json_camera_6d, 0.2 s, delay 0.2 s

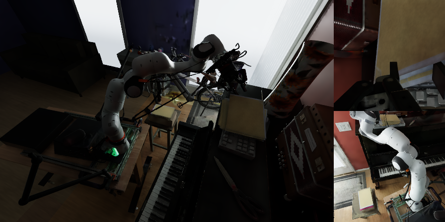R 364 -94 725, 37 89 -26, -51 43 75, 41. Camera 1102, 0 -71 -70
{"arm": {"position": [0.364, -0.094, 0.725], "rotation": [-0.775, 0.149, -0.614, -0.509, 0.428, 0.747], "gripper": 0.041}}

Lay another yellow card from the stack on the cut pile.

{"arm": {"position": [0.319, -0.133, 0.764], "rotation": [-0.768, 0.188, -0.612, -0.501, 0.418, 0.758], "gripper": 0.065}}
